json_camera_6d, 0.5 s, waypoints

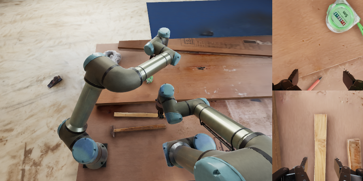R 158 158 992, 1 52 86, -1 86 -52, 56. L 180 -203 1157, 2 51 86, -96 -24 16, 88. Camera 962, -1 -52 -86
{"right": {"position": [0.158, 0.158, 0.992], "rotation": [1.000, 0.007, -0.015, -0.013, 0.857, -0.515], "gripper": 0.056}, "left": {"position": [0.180, -0.203, 1.157], "rotation": [-0.293, 0.824, -0.485, -0.956, -0.245, 0.162], "gripper": 0.088}}

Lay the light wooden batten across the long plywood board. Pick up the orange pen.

{"right": {"position": [0.158, 0.158, 0.992], "rotation": [1.000, 0.008, -0.016, -0.016, 0.857, -0.516], "gripper": 0.056}, "left": {"position": [0.238, -0.255, 1.215], "rotation": [-0.792, 0.528, -0.306, -0.611, -0.678, 0.410], "gripper": 0.088}}
